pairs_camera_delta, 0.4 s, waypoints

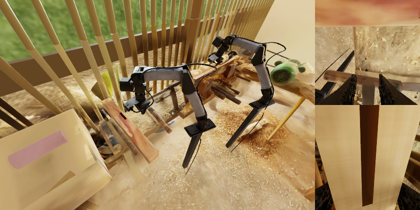R 513 -387 1175, -20 51 84, -62 -73 29, 76. L -96 40 769, 0 80 61, -63 -47 62, 31. Camera 723, 0 -72 -70

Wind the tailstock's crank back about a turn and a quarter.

R: position x=-1 y=-2 z=-1 rotation rx=+0.4 ry=-0.1 rz=+0.4 grip=-41 | L: position x=+32 y=-23 z=-31 rotation rx=+6.2 ry=-0.1 rz=+22.2 grip=+9
